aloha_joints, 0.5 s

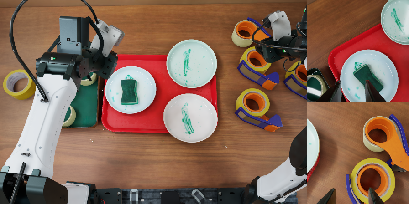R joints -13 106 87 -42 -21 -32, 458 -297 182, 54 24 -81, 41 -91 0, 34. L joints -8 87 79 -46 14 22, 390 165 242, 53 -31 -79, -53 -84 -3, 25. Camera 27 36 890, 33 1 -94, 0 -100 -2
[-0.134, 1.525, 1.376, -0.804, 0.247, 0.390, 0.27, -0.226, 1.844, 1.524, -0.730, -0.375, -0.561, 0.37]

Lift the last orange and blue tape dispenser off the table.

[-0.134, 1.525, 1.376, -0.804, 0.247, 0.390, 0.28, -0.121, 2.055, 1.686, -0.627, -0.224, -0.391, 0.36]
